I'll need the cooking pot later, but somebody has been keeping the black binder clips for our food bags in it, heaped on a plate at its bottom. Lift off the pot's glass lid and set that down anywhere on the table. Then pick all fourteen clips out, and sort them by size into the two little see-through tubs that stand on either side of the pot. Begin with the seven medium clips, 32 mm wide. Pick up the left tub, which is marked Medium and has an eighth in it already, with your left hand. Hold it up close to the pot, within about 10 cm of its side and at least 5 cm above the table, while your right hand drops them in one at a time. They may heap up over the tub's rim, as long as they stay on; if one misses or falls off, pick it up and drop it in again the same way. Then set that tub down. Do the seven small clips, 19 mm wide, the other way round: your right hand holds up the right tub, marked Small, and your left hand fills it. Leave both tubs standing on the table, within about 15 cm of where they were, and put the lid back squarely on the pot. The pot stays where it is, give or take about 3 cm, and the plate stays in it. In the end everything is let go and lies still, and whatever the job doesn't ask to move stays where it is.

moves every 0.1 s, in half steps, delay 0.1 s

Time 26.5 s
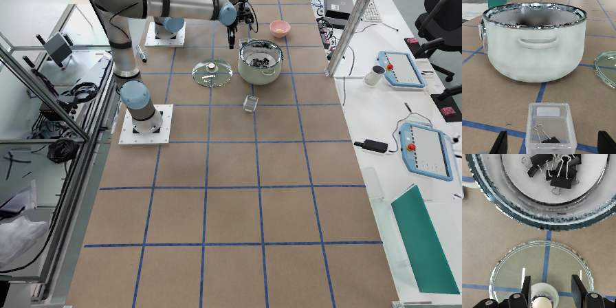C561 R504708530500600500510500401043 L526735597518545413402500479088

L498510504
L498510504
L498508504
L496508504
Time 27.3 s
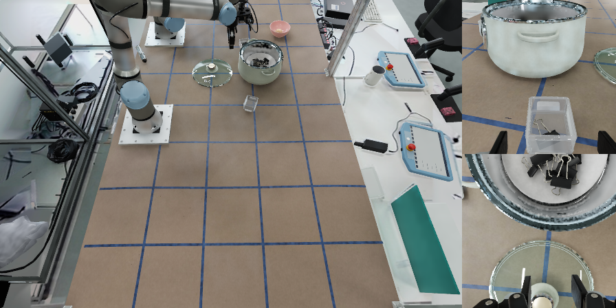C561 R504708530500600500510500401043 L525737599518545413402500479088

L498508504
L498508504
L498508504
L498508504
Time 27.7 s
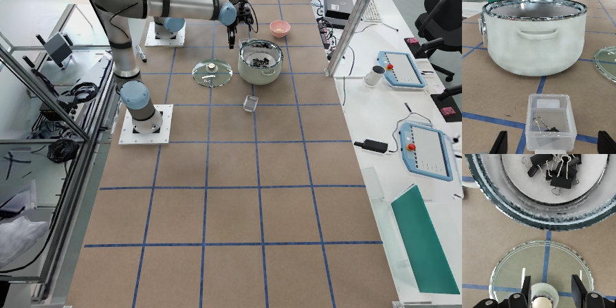C561 R504708530500600500510500401043 L525738599518545413402500479088

L498506502
L498504502
hold
hold
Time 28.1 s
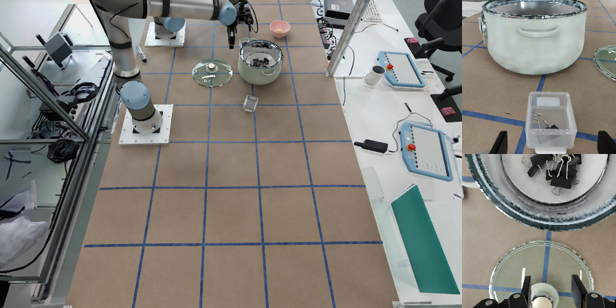C561 R504708530500600500510500401043 L525739600518545413402500479088

hold
L502508492
L507524472
L515544446
L518558422
L518564410
L514556418
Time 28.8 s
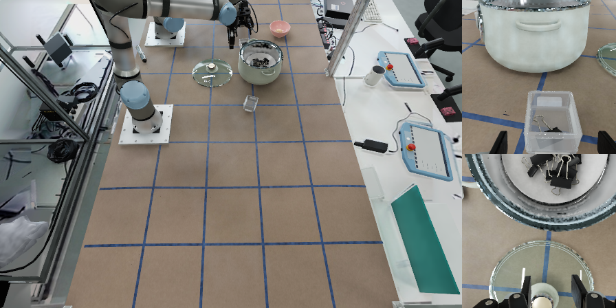C561 R504708530500600500510500401043 L526743595518546413402500479088

L509540440
L505524462
L501512478
L502504488
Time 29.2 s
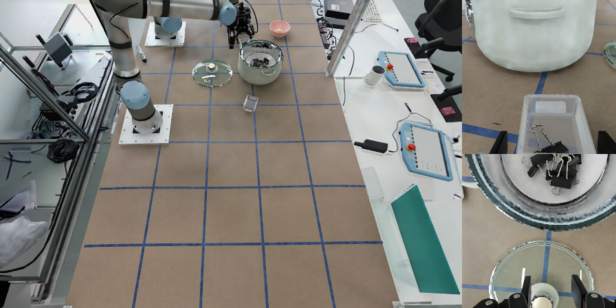C561 R504708530500600500510500401044 L527749587518546413402500479088

L500500494
hold
hold
hold
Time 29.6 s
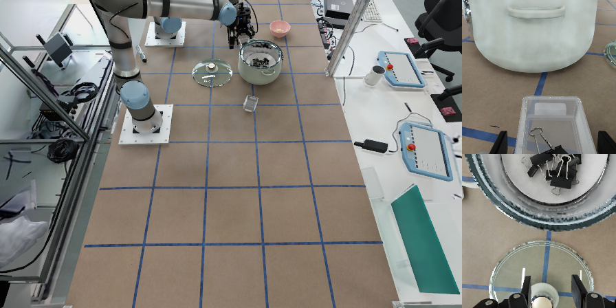C561 R504708530500600500510500401044 L527749586518545413402500479088

hold
hold
L502500502500502500460
L502500502500502500460
L502500502500502498460
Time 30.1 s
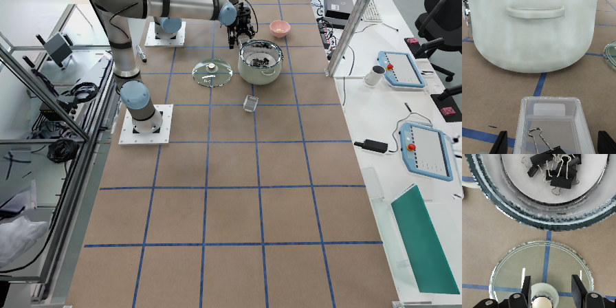C561 R504708530500600500510500401044 L527749586518545413402499479087

hold
L500500500500500500460
L500500500500500500460
L500502500500500500460
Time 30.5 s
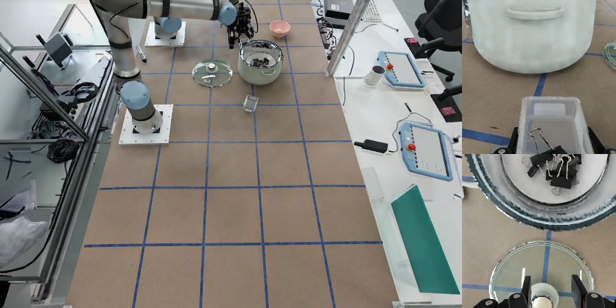C561 R504708530500600500510500401044 L528749586518545413402500480064

L500502500500500500460
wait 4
R510488500 L500482500
R522478499 L500464500
R544460501 L500436496500496500490
R562448501 L504410492500492500490
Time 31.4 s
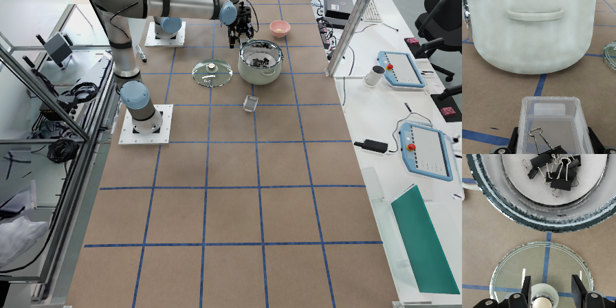C561 R505707530500600500510500401044 L528748586518545413402500480064

R578438500 L506392484500488500490
R588430500 L505380478500486500490
R590428500 L505376472500484500490
R590428500 L507378470500484500490
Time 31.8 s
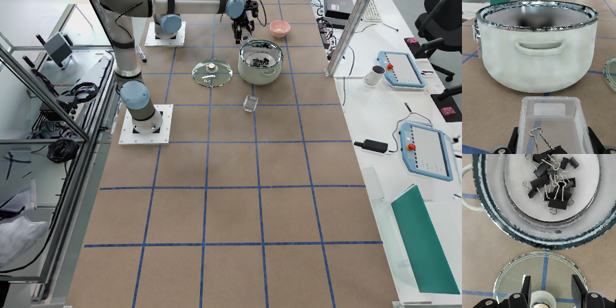C561 R514700530500600500510500401044 L528736585521545413403500476064

R574446500 L507404470500488500490
R558462501 L505428472500492500490
R542480501 L505452474
R532490499 L503468478
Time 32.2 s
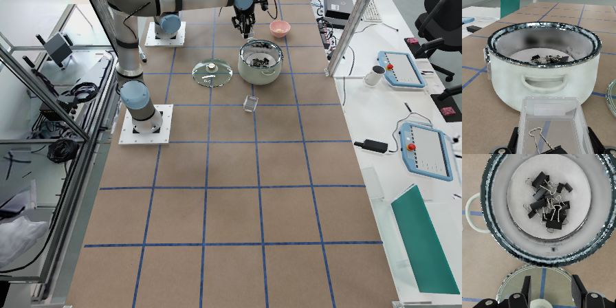C561 R523693530500600500510500401044 L529724582526546415404500471064

R522496499 L504478482
R518498500 L504484484
R516500500 L504486484
R514500500 L504488486
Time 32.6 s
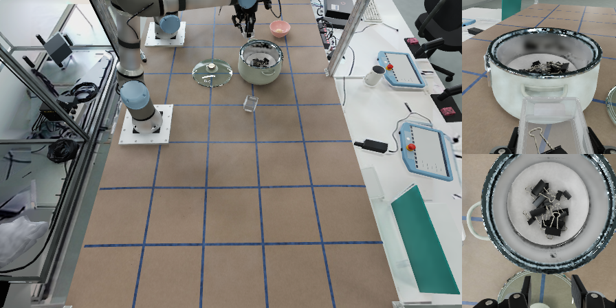C561 R526692530500600500510500401044 L530722579526546415405499470064

R514502500 L504488486
R512502500 L504488488
R510502502 L504490488
R508502502 L504490490
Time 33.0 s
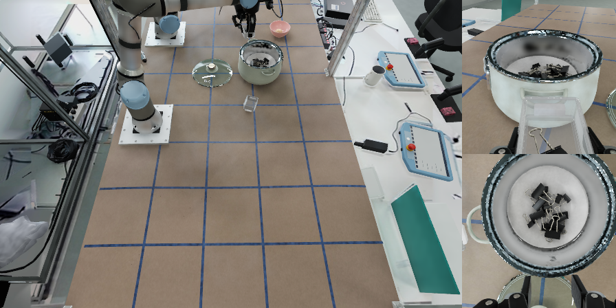C561 R528692530500600500510500401044 L530721578526546415405499470064

R506500502 L502490490
R506500500 L502492490
R504500500 L502492492
R504502500 L502492492
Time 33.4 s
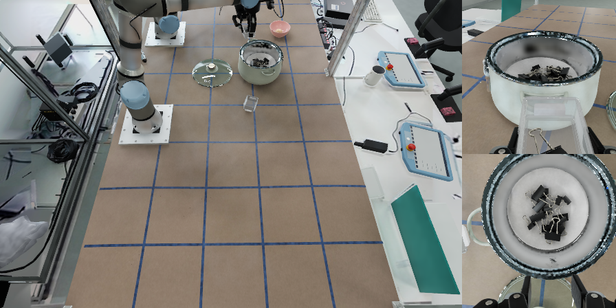C561 R529692530500600500510500401044 L530720577526546415405499470064

R504502500 L502492492
R504502500 L504490492
R504502500 L504490492
L504490492
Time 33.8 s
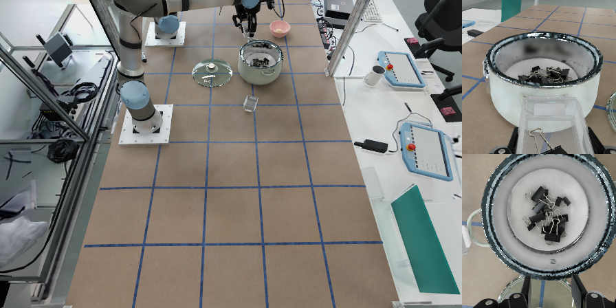C561 R529692530500600500510500401044 L531720576526546415405499470064

R504500500 L502490490
L502492490
L502492492
L502494494
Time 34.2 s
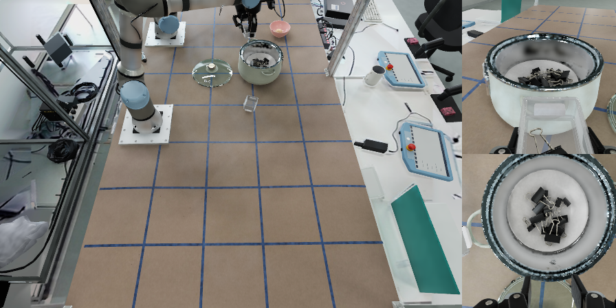C561 R530692530500600500510500401044 L531719575526546415405499470064

L502494496
L500494496
L500496498
L500496498
hold
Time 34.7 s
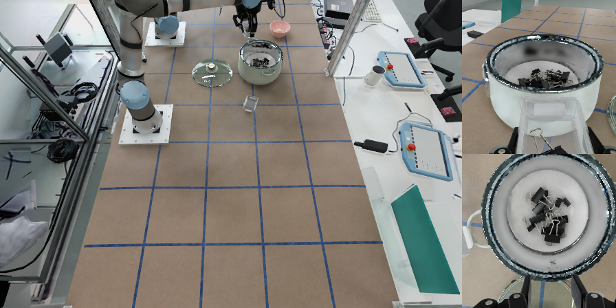C561 R530692530500600500510500401044 L531718575526546415405500470064

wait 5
R506544492502510504500
R509626476506526512500
R509666466508536516500
R507648470508532514500
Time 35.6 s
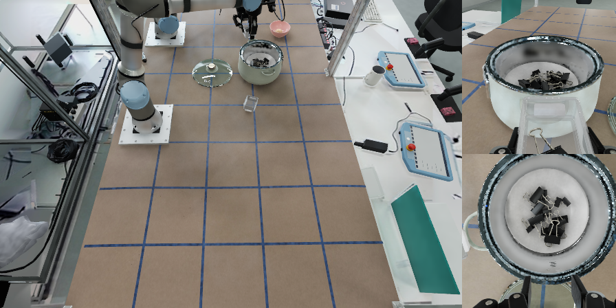C561 R531697529498600501506501400044 L531718575526545415405500470064

R503606478506522510500
R500562486504512506500
R500532494502506504500
R500516496
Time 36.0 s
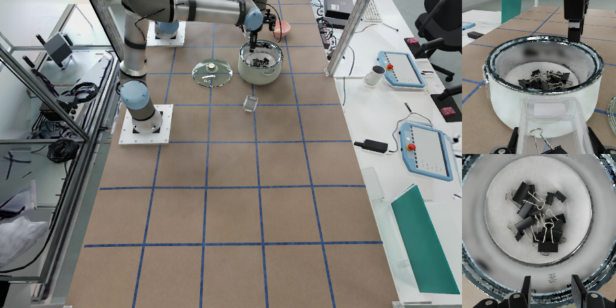C561 R531711526494600505496504400044 L531718575526545415405500470064

R500508498
R500504500
hold
hold
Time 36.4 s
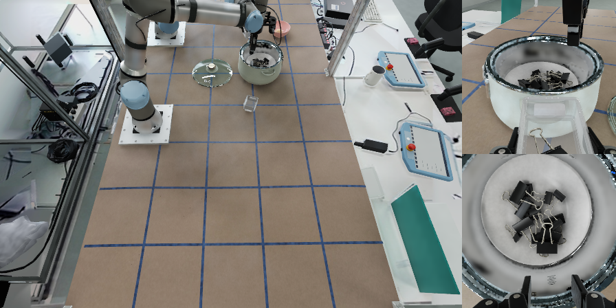C561 R531713526493600505494505400044 L531718575526545415405500470064

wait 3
R502508500498500498500
R504518502496502496500
R508526502496502494500
R508536502496504494500
R508540502496504494500
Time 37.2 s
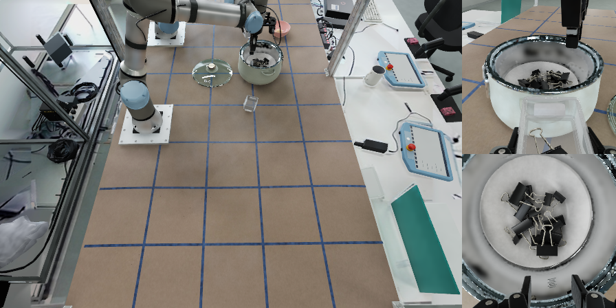C561 R532714526494600504494504400044 L531718575526546415405500470064

R508542502496504494500
R508542502496504494500
R508542504496504494500
R508542502496504494500
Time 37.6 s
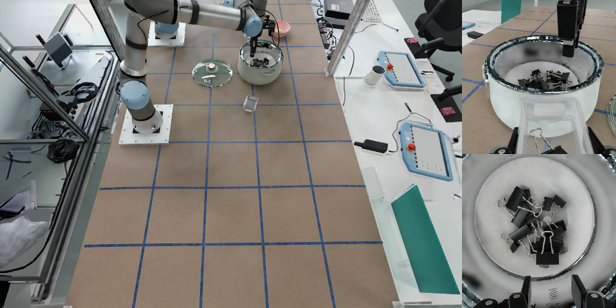C561 R533719526497600502492502400044 L531718575526546415405500470064

R506544502496504494500
R504544502496502496500
R504544502
R502544500
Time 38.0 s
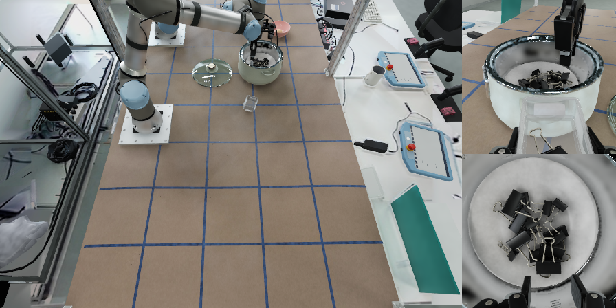C561 R534724527499600501491501400044 L531718575526546415405500470064

R502544500
R500540500
R500538500
R500534500
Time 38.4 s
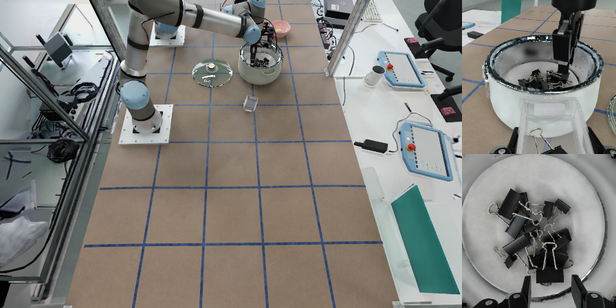C561 R534729527499600500491500400044 L531718575526546415405500470064

R500532500
R500530500
R498528500
R498522498
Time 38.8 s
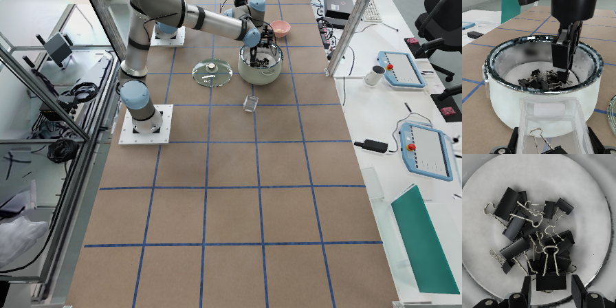C561 R534732527499600500491500400044 L531718575526546415405500470064

R498518498
R498512498
R500508498
R500504500500500500460
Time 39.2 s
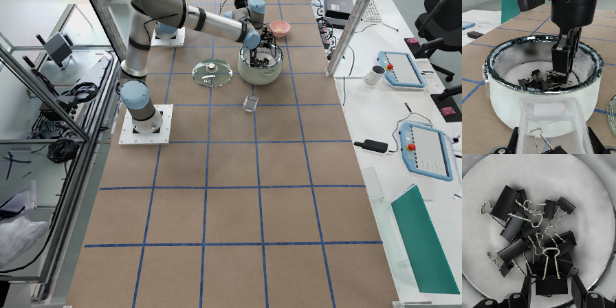C561 R534735527499600500491500400044 L531718575526546415405500470064

R500502500500500500460
R500502500500500500460
hold
R500500500500500500467
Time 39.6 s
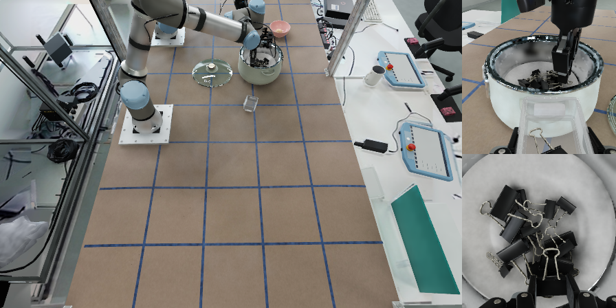C561 R534735527499600500491500400032 L531718575526546415405500470064

R500500500500500500468
R500500498500500500468
R500500500500500500468
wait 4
R500478500
R500456500
R504426508500496500490
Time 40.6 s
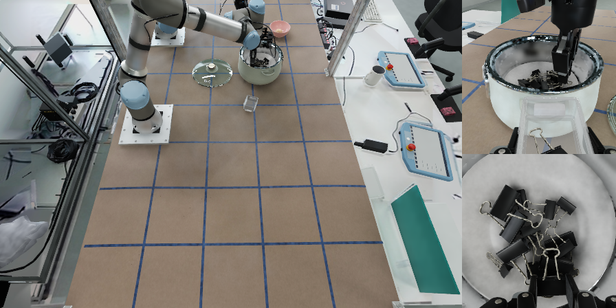C561 R534735527499600500491500400031 L531718575526545415405500470064

R512398518500494498490
R525382541500482498490
R537374563500472498490
R548368581500464498490
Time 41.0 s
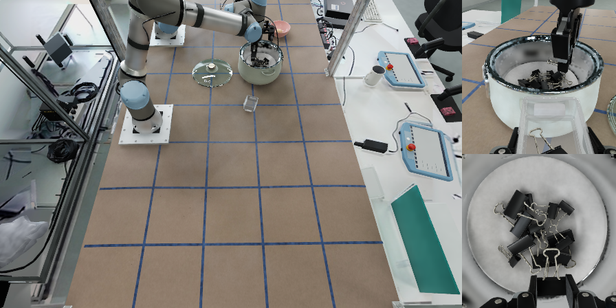C561 R535725529499600500494500400031 L531718575526545415405500470064

R554368591500460500490
R542400573500468500490
R529432551500478500490
R515460530502486500490
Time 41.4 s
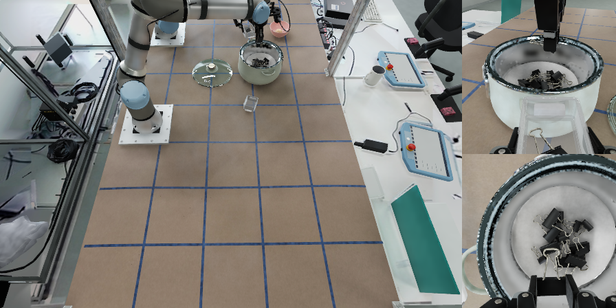C561 R541711538499600500508500400031 L531718575526545415405500470064

R508480516502492500490
R504488508
R502494506
R500496504
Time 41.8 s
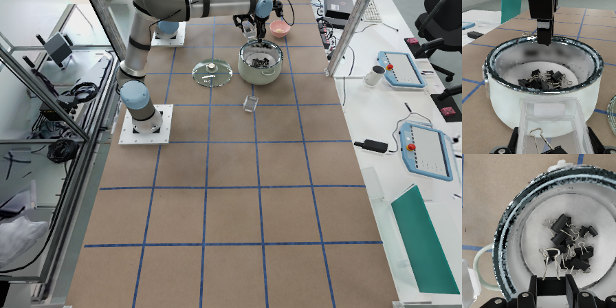C561 R543707541499600500513500401031 L531718575526545415405500470064

hold
hold
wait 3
R477508561498490500490
R424522676500472500490
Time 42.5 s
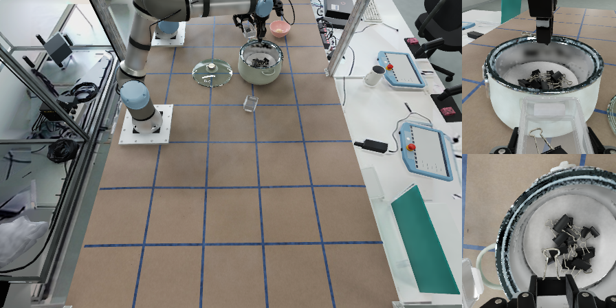C561 R542707541499600501514501401031 L531718575526545415405500470064

R393530735500462500490
R403528708500466500490
R425520650500476500490
R456512585500486500490
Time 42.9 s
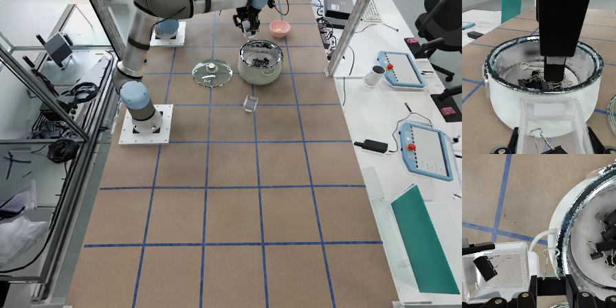C561 R533709563499600500525501403031 L531718575526545415405500470064

R477506541498492500490
R490504518
R496502508
hold
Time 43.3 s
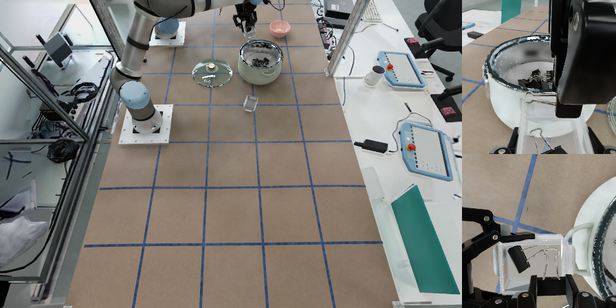C561 R529711571499600500530500405031 L531718575526545415405500470064

hold
hold
R502500496
R502500496
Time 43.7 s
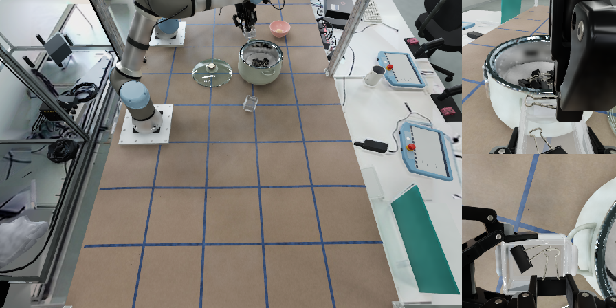C561 R529711571499600500531500405031 L531718575526545415405500470064

hold
hold
hold
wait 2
R500496502
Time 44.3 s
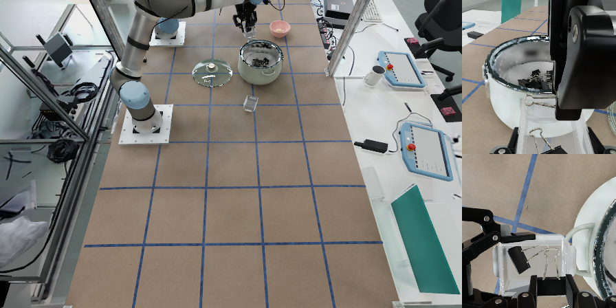C561 R529711571499600499530500405031 L531718575526545415405500470064

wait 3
R500498502502500500514
R500496502500500500514
R500498500500500500514
R500498500500500500514
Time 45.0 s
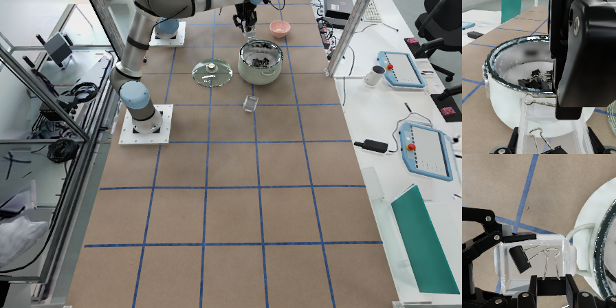C561 R529711571499600500530500405031 L531718575526545415405500470064

R500500500500500500513
hold
hold
hold
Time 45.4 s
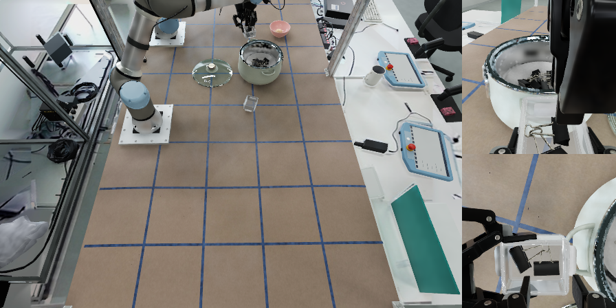C561 R529710571499600500530500405045 L531718575526545415405500470064

hold
R500502498500502500500
R504502494500508500500
R508502490500518500500
R516502484502530500500
R523502475502542500500
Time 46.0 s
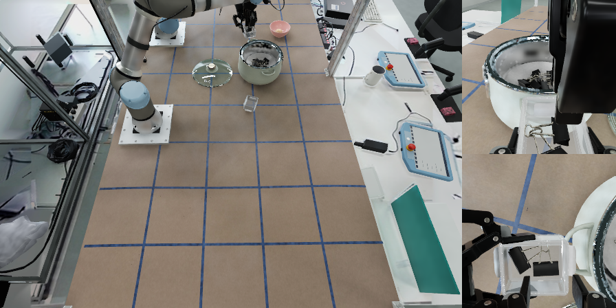C561 R529710571499600500527500404045 L531718575526545415405500470064

R529502469502554500500
R535504463502564500500
R539504457504574502500
R545504451504582502500
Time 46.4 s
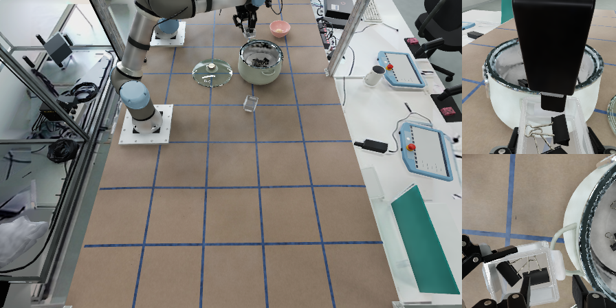C561 R533711567500600501507501400045 L531718575526545415405500470064

R547504447504588502500
R551504443504594504500
R553504439504600504500
R553504437504604504500
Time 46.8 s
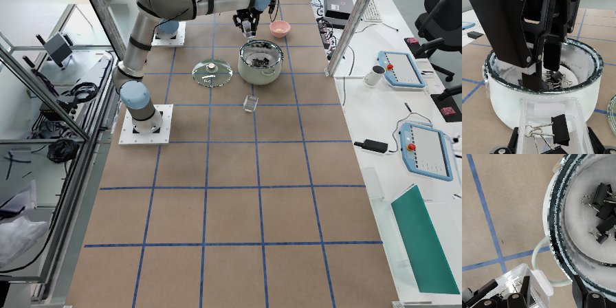C561 R538711561499600503472502404045 L531718575526545415405500470064

R553504435504606504500
R553506435504606504500
R551506435504604504500
R551506435504602504500
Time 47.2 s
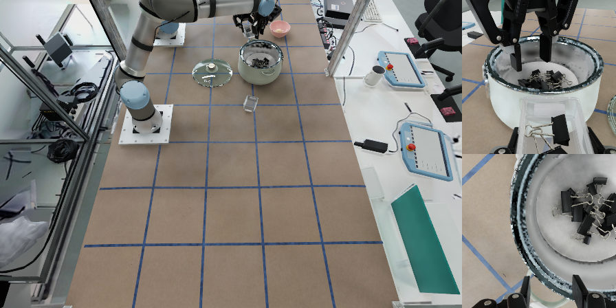C561 R544712554499600505434503425045 L531718575526545415405500470064

R547504437504598504500
R545504439504594506500
R541504443504586506500
R537504449504578504500
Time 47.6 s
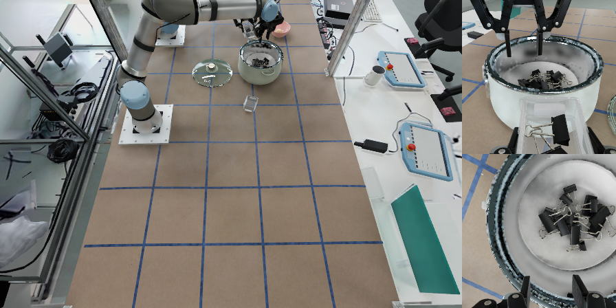C561 R550712546500600506409503458045 L531718575526545415405500470064

R531502453504570504500
R527502461502560504500
R521502467502548504500
R515502476502534502500
